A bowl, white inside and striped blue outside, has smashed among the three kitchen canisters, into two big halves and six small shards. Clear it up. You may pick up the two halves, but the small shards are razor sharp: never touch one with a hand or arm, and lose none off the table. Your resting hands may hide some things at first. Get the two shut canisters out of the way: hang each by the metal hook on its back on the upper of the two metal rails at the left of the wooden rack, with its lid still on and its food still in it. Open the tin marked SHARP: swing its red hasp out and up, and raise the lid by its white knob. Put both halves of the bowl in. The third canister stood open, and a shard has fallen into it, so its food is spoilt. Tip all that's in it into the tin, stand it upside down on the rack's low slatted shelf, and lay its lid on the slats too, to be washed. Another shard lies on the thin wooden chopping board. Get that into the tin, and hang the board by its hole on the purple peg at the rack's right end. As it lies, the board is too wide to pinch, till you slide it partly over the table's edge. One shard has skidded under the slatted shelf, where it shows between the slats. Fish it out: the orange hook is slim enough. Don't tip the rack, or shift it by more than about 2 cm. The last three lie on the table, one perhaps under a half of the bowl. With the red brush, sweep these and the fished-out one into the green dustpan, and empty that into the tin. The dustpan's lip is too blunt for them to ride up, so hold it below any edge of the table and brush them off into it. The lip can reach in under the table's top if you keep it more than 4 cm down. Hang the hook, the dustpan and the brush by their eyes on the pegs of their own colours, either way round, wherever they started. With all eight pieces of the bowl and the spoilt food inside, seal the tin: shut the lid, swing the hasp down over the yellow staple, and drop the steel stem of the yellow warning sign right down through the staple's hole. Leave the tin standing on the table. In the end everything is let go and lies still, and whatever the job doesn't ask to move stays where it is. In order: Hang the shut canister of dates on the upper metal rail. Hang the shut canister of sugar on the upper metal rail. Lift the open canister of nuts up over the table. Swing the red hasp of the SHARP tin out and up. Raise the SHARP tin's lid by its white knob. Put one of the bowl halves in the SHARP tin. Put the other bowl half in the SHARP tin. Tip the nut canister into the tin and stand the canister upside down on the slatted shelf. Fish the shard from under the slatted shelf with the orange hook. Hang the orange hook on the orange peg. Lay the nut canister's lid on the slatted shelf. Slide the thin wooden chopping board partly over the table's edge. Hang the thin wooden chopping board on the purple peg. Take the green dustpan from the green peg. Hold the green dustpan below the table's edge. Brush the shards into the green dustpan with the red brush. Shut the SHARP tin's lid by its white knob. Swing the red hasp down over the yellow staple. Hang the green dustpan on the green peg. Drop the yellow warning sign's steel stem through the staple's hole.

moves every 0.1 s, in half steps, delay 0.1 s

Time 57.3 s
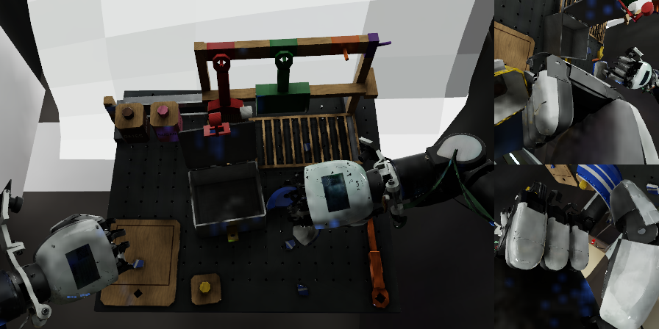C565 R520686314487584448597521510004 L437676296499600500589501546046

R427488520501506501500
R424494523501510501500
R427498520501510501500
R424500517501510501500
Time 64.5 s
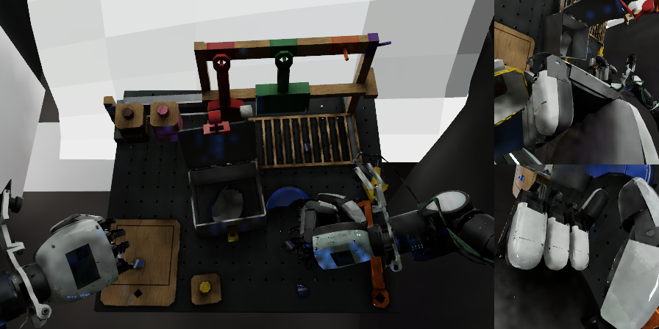C565 R524701324484588544586491551015 L437676296499600500589501546046

R512514505504496499500
R505510503
R501506501
hold
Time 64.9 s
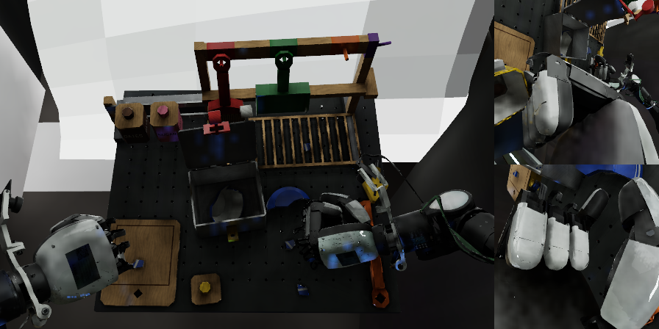C565 R525702325483588545585490552015 L437676296499600500589501546046

hold
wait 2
R498508507
R495514518500498500500
R492518521500496500500
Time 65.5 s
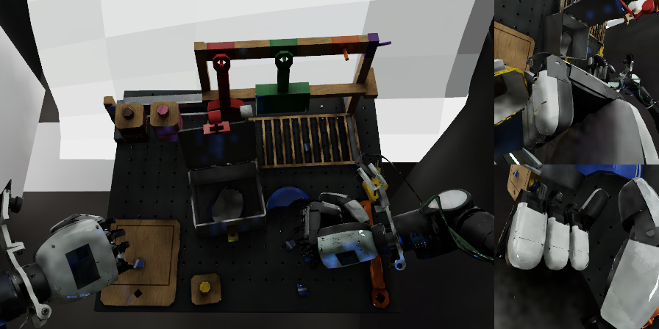C565 R525703326482588545585490552015 L437676296499600500589501546046

R492518521
R492514512
R491508511
R492502512
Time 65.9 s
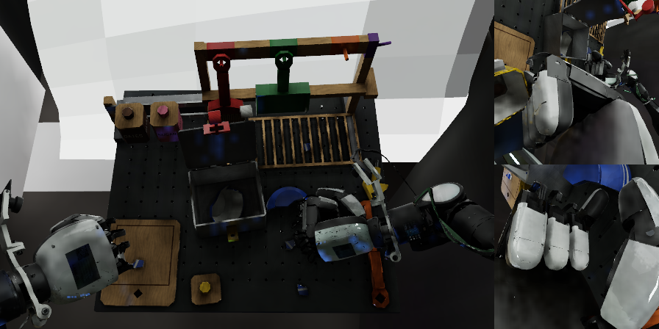C565 R524706329483588545584489553015 L437676296499600500589501546046

R494500514
R494502514
R491502514
R492502512
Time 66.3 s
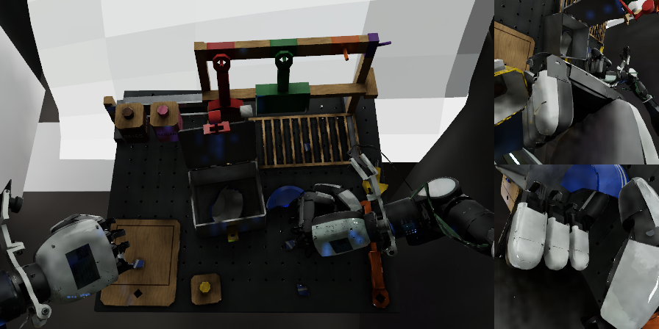C565 R523707331483588545584489553015 L437676296499600500589501546046

R495500507
hold
hold
hold
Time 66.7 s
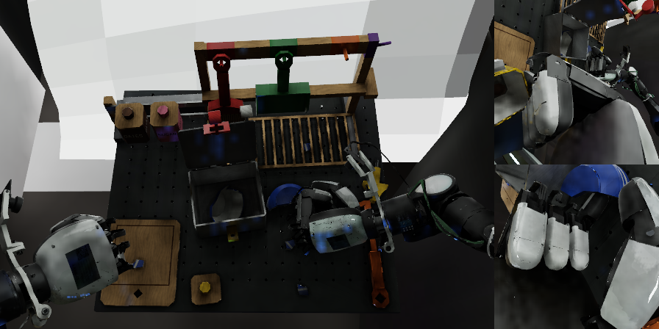C565 R522707332483588545584490553015 L437676296499600500589501546046

R500502500
R501504501
R498504504
R495502510
R494500511
R492500512
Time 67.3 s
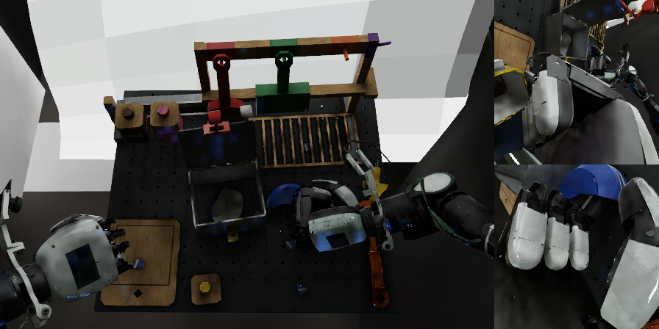C565 R522707334483588545584489553015 L437676296499600500589501546046

R495500507
hold
hold
hold
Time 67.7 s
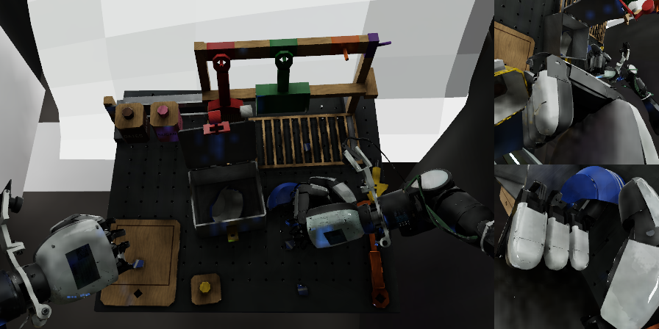C565 R521707334483588545584490553015 L437676296499600500589501546046

R499500501500498500484
R497500503500498500484
R497500503500500500492
hold
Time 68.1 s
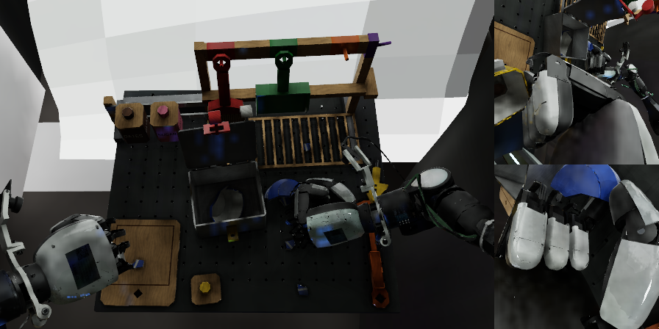C565 R521707335482588545584489554003 L437676296499600500589501546046

hold
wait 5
R504478499
R509456498
R499428499500504508500
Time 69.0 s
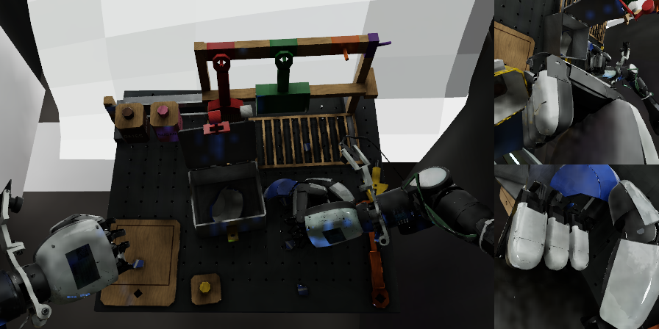C565 R521705334482588544583490554003 L437676296499600500589501546046

R491414502499512514500
R479424503493518522500
R470438500490522528500
R472452496487524528500
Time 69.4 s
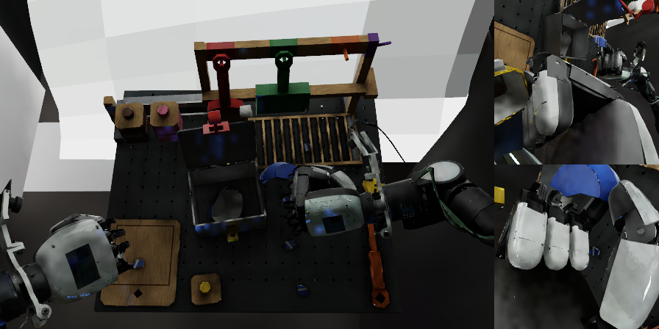C565 R518690336475587542590504544003 L437676296499600500589501546046

R474460491483524526500
R478464490482524524500
R485468492480526523500
R488474489479524521500
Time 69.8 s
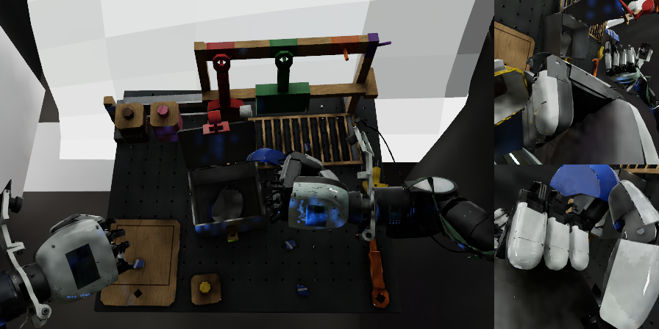C565 R512683335466587537593525526003 L437676296499600500589501546046

R491478487476524521500
R492484483473524518500
R494488481472522517500
R494492478472520517500
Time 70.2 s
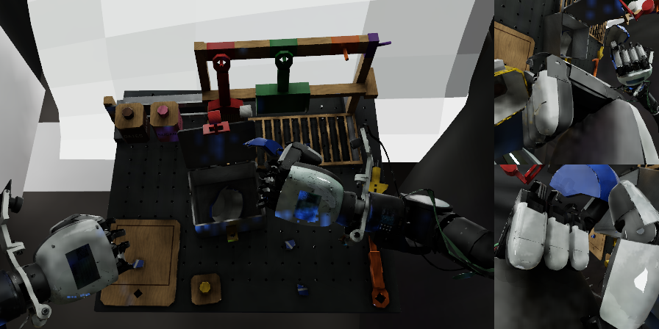C565 R510679333459587528591541504003 L437676296499600500589501546046

R496496477471522515500
R497500473469520514500
R496504469468518512500
R496508469465518512500
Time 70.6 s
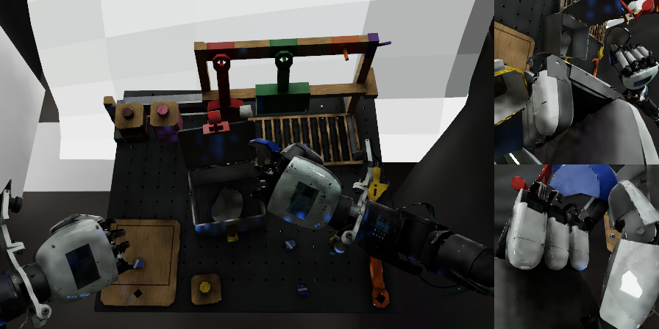C565 R509679329453587516585549482003 L437676296499600500589501546046

R497510470465518512500
R497512470467516511500
R499512472465514509500
R497512476464514511500
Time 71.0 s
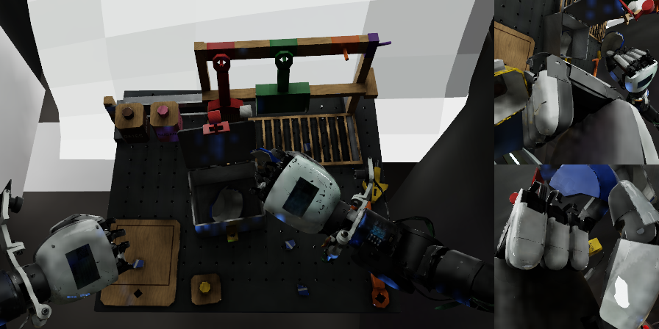C565 R509682323448585500578548460003 L437676296499600500589501546046

R497510481465514512500
R495510486467514514500
R495508488467514514500
R493506493467514514500
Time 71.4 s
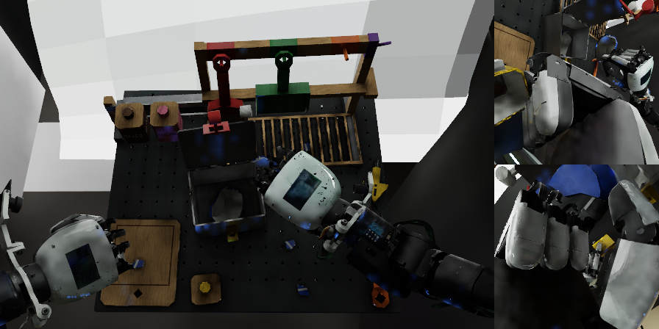C565 R508684320439578485569542441003 L437676296499600500589501546046

R492504494467514514500
R490502495466512517500
R489502497468512518500
R489500497469512517500
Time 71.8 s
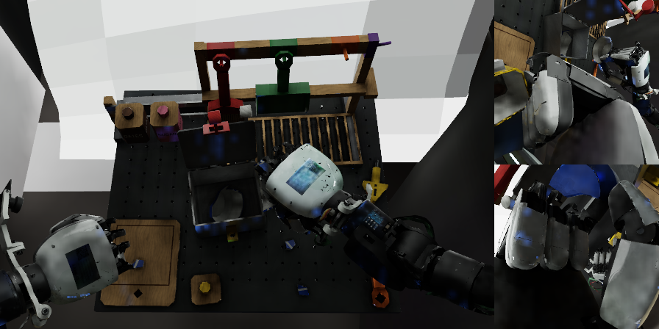C565 R507685319429565474558534426002 L437676296499600500589501546046

R487498498468512518500
R485496498466510519500
R483496499468510518500
R482494500468510518500
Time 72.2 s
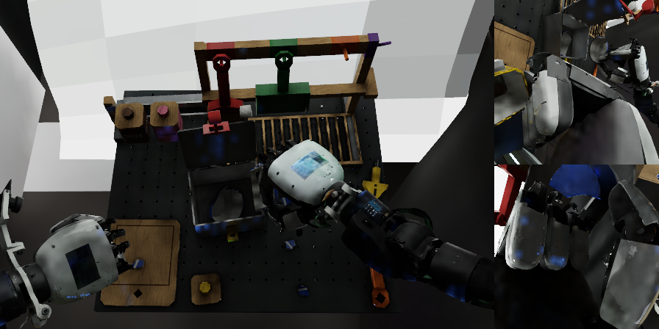C565 R504684318419548467548522415002 L437676296499600500589501546046

R480494499468510521500
R479496500469508520500
R480498502468508518500
R480498505469506517500
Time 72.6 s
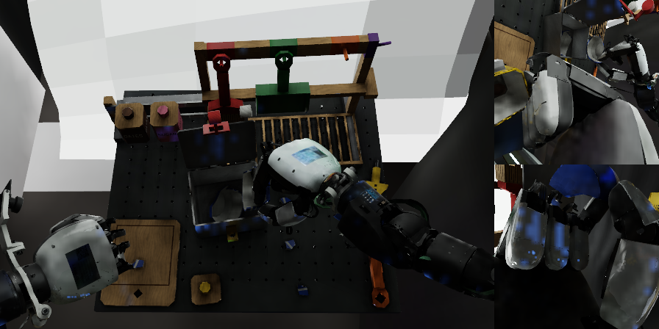C565 R500683318411527463540508409002 L437676296499600500589501546046

R483500505474506516500
R487504506481504512500
R488504508481504512500
R488506508480504510500
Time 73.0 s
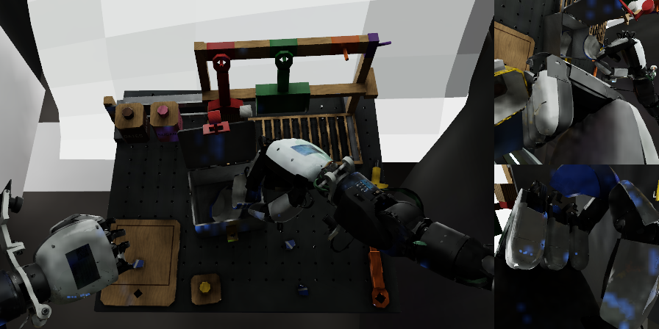C565 R496682318408510463536496407002 L437676296499600500589501546046

R488506511478506509500
R493504507488504505500
R497502503
hold
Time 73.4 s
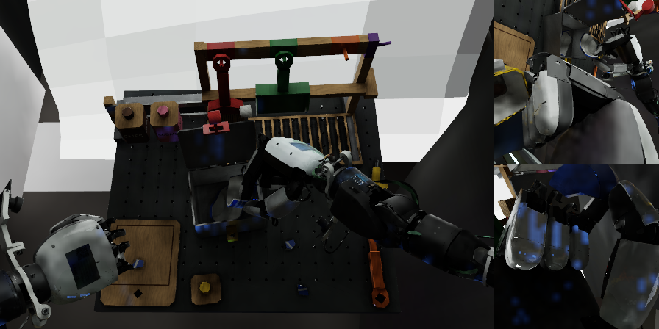C565 R495683319406503465535489407002 L437676296499600500589501546046

hold
hold
R498518513
R496530522
R497530521
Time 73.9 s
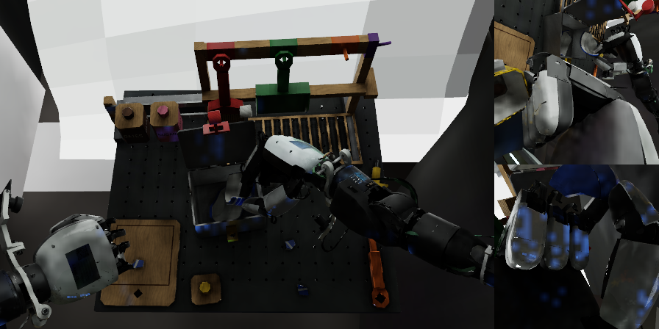C565 R495685321406502465534490407002 L437676296499600500589501546046

R496528514
R497526508
R497524505
R498518504
